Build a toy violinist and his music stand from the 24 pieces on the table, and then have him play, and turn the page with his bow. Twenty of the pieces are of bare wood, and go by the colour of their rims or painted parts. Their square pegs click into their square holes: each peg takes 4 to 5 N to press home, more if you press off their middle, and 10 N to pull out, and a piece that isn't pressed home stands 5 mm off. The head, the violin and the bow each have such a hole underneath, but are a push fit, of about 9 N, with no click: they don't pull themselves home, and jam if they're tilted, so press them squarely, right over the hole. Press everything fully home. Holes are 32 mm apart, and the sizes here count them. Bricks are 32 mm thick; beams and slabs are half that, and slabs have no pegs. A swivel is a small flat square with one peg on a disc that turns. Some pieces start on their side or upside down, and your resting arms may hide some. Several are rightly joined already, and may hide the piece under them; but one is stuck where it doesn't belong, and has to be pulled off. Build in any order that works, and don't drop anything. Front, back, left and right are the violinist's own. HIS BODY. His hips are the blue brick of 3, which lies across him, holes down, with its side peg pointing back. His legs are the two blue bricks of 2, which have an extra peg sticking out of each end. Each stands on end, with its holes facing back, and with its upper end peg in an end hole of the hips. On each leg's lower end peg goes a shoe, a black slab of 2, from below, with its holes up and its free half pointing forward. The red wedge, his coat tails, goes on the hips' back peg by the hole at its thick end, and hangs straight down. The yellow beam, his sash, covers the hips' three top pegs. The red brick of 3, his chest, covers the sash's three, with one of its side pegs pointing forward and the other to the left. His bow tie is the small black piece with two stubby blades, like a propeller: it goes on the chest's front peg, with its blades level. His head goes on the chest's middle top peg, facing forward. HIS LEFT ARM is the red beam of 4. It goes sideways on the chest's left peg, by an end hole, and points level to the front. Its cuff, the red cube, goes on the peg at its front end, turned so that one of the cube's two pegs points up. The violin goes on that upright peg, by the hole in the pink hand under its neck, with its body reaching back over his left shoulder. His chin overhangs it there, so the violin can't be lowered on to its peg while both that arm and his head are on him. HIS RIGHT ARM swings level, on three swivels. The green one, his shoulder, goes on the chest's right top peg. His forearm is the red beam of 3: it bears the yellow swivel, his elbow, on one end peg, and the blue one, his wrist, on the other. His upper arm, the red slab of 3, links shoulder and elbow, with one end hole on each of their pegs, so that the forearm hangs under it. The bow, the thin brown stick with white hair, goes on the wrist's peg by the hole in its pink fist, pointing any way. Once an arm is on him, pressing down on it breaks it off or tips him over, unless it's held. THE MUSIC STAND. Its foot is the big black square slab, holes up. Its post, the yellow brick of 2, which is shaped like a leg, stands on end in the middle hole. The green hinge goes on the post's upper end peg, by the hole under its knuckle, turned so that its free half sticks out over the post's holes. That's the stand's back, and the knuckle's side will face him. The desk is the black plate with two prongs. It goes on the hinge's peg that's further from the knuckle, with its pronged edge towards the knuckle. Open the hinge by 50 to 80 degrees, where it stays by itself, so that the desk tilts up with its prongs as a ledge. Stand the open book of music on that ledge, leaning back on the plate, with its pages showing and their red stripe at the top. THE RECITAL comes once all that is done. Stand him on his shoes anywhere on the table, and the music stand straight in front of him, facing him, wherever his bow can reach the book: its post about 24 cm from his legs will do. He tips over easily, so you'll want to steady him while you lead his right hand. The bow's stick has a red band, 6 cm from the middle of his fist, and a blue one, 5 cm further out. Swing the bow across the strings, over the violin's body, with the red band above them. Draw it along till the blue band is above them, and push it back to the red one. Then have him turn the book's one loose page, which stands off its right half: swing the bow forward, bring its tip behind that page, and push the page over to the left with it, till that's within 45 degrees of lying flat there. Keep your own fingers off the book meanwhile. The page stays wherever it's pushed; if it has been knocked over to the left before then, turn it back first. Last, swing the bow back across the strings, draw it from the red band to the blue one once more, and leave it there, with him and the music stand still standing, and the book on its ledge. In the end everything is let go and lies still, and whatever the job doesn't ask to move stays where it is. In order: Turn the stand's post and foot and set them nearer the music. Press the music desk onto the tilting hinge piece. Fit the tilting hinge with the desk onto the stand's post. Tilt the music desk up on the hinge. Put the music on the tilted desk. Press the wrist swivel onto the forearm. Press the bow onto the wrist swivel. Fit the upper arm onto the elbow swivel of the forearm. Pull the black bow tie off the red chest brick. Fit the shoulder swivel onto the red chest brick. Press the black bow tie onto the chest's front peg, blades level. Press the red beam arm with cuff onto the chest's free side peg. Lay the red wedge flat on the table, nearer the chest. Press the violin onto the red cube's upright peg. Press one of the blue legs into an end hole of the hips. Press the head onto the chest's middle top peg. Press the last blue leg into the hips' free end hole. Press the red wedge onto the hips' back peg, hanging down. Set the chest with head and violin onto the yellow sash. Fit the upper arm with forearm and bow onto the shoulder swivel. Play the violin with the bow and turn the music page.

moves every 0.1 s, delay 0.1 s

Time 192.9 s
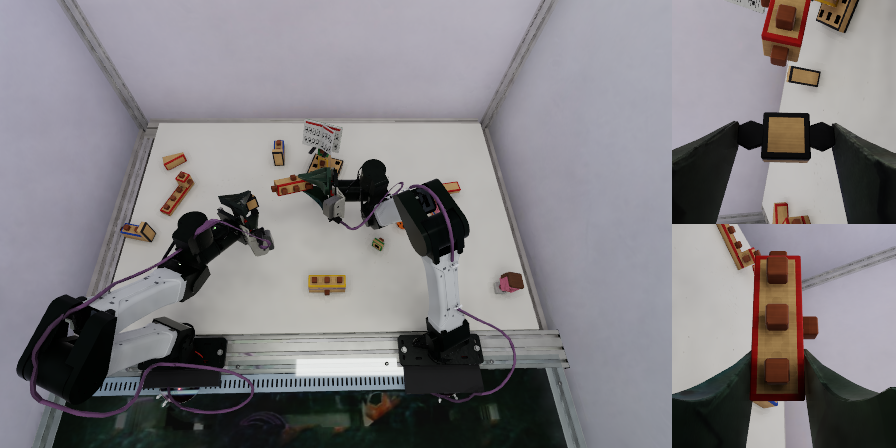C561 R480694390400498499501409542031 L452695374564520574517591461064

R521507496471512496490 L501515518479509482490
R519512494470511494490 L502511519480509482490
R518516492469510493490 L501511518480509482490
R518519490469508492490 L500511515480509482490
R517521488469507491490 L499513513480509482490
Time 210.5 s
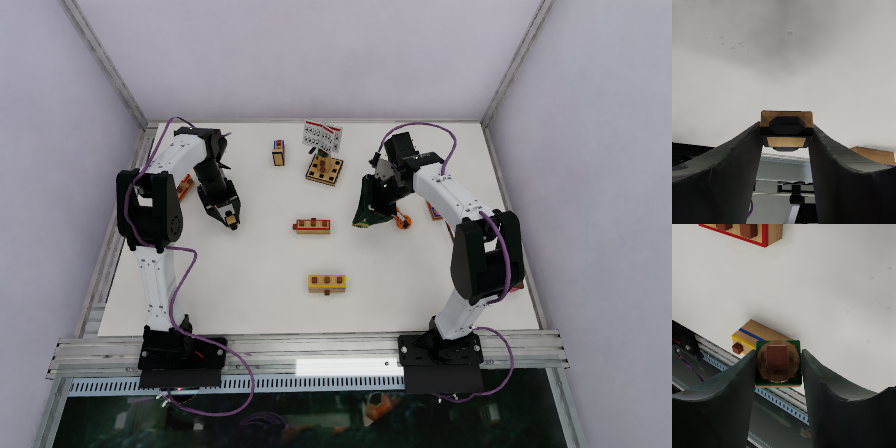C561 R518702367443582512582556508031 L432721375511597478591499542031

R475484518530478513490
R475484517530478513490
R476484517531479513490
R476484516531479513490
R476483515531479514490
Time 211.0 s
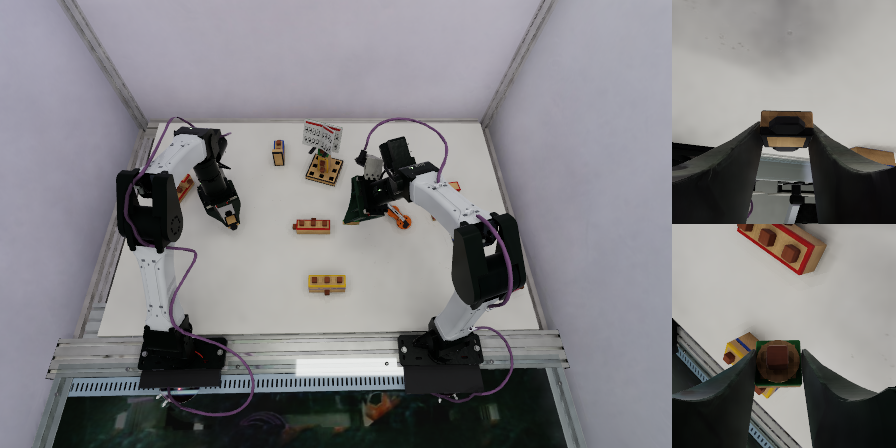C561 R511702369432571516571560537031 L432721375511597478591499542031

R476482516532478514490
R476483516532478514490
R476483515533478513490
R476485514533478513490
R477488513532479513490
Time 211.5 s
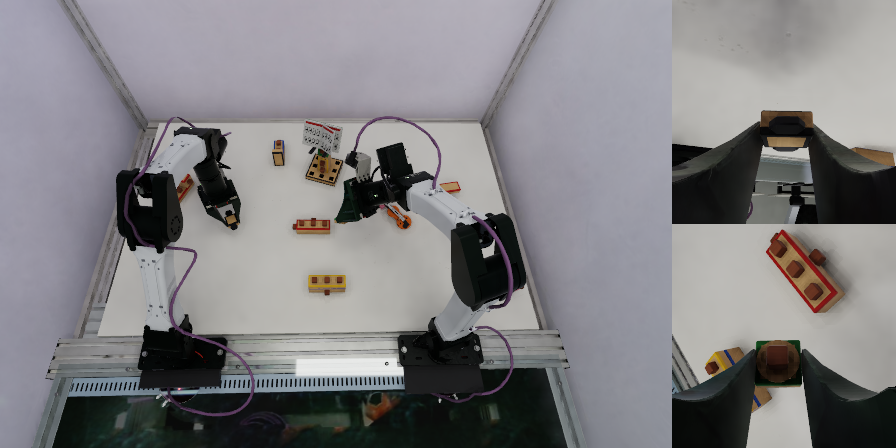C561 R505701371421558517554554565031 L432721375511597478591499542031

R478490513532479513490
R479493513531479513490
R479497513531479512490
R480502512531479512490
R481505510531479512490
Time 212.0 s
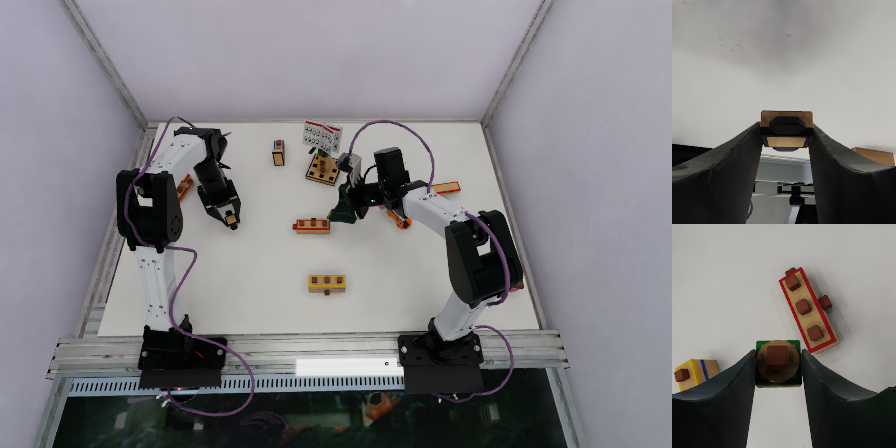C561 R500702373412545514533539586031 L432721375511597478591499542031

R483507510530480512490
R486508510528481511490
R488505509525484510490
R491503508522487509490
R493501507519489508490
